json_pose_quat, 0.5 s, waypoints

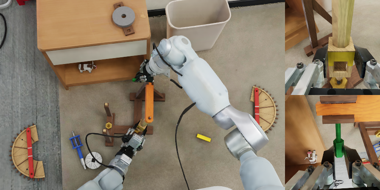R 593 1 227, 9 48 -87, -99 16 -1, 15. L 433 3 111, 76 -55 -35, -64 -73 -23, 34. Camera 97 64 1443, 33 -6 -94, -18 -98 0
{"right": {"position": [0.593, 0.001, 0.227], "rotation": [0.194, -0.627, 0.738, 0.158], "gripper": 0.015}, "left": {"position": [0.433, 0.003, 0.111], "rotation": [0.110, 0.744, -0.348, 0.560], "gripper": 0.034}}

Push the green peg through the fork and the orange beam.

{"right": {"position": [0.595, -0.001, 0.228], "rotation": [0.184, -0.619, 0.749, 0.151], "gripper": 0.000}, "left": {"rotation": [0.109, 0.744, -0.348, 0.560], "gripper": 0.000}}
